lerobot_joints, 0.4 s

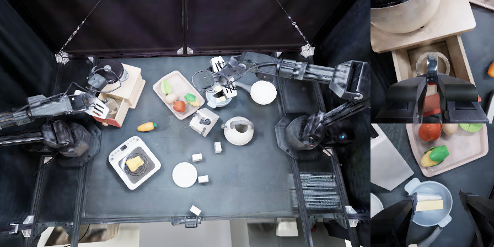R joints -27 -5 20 6 50 -51, 163 -92 160, 11 38 -92, 91 33 25, 59. L joints 25 -49 66 20 51 -43, 123 329 103, 39 -24 -89, -54 -84 -1, 6. Camera -275 18 974, 34 -1 -94, -3 -100 0
{"right_j1.pos": -26.6, "right_j2.pos": -4.6, "right_j3.pos": 20.2, "right_j4.pos": 5.9, "right_j5.pos": 49.9, "right_j6.pos": -51.0, "right_grip.pos": 93, "left_j1.pos": 24.5, "left_j2.pos": -49.5, "left_j3.pos": 66.2, "left_j4.pos": 19.8, "left_j5.pos": 51.3, "left_j6.pos": -42.8, "left_grip.pos": 10}

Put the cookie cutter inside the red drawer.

{"right_j1.pos": -26.6, "right_j2.pos": -4.6, "right_j3.pos": 20.2, "right_j4.pos": 5.9, "right_j5.pos": 49.9, "right_j6.pos": -51.0, "right_grip.pos": 93, "left_j1.pos": 28.8, "left_j2.pos": -40.0, "left_j3.pos": 65.8, "left_j4.pos": 22.0, "left_j5.pos": 40.8, "left_j6.pos": -42.5, "left_grip.pos": 0}
